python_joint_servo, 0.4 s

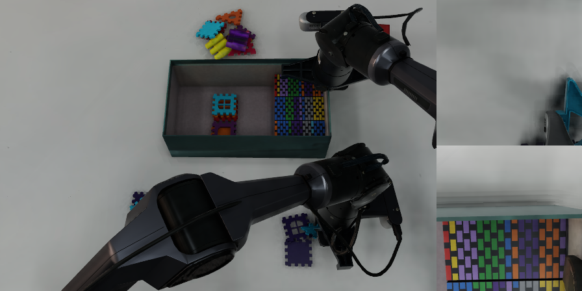R joints 30 130 -101 -13 54 38, 448 -91 77, 24 0 -97, -1 -100 0, 2. L joints -62 139 -103 -1 65 21, 194 -82 18, -9 9 -99, -99 -12 8, 31. Camera -12 24 856, 40 9 -91, 3 -100 -8
right.servo_j([0.523, 2.270, -1.769, -0.232, 0.936, 0.658])
right.gripper.move(0.002)
left.servo_j([-1.090, 2.429, -1.796, -0.017, 1.135, 0.370])
left.gripper.move(0.031)

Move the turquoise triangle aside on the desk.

right.gripper.move(0.000)
left.servo_j([-1.093, 2.356, -1.772, -0.013, 1.151, 0.365])
left.gripper.move(0.025)
